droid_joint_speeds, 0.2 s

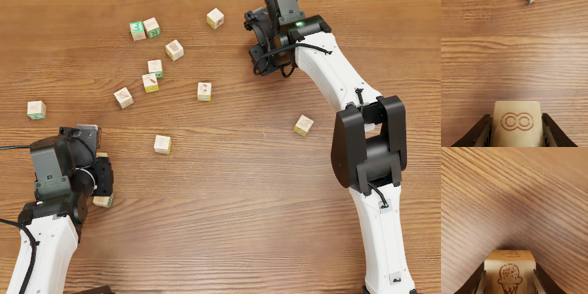R joints 17 147 126 -45 -7 -14, 557 -56 24, 36 24 -90, 55 -83 0, 30. L joints 13 69 28 -13 10 11, 292 285 69, 61 -5 -79, -4 -100 3, 29. Camera 33 48 892, 33 -1 -94, 0 -100 1

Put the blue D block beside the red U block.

[0.00, -0.07, 0.06, -0.09, 0.00, 0.00, 1.00, -0.43, 0.15, 0.31, -0.50, -0.30, -0.37, 1.00]
